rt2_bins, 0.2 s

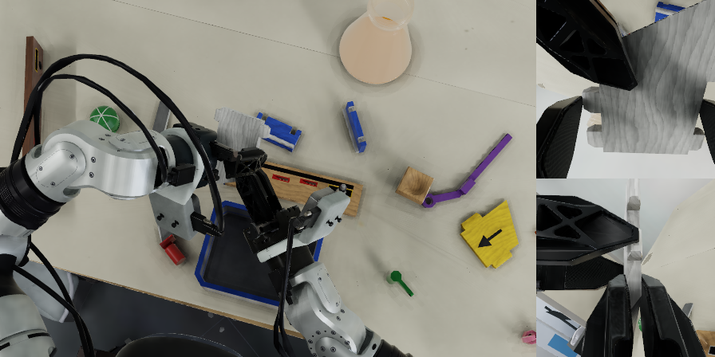R 300 26 168, 78 61 12, 46 -44 -77, 6. L 318 42 183, 48 -43 -76, 25 90 -36, 65. Camera 102 -44 918, 25 6 -97, 22 -98 0

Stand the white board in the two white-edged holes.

0 128 128 128 128 128 128 255 128 128 128 128 128 128 164
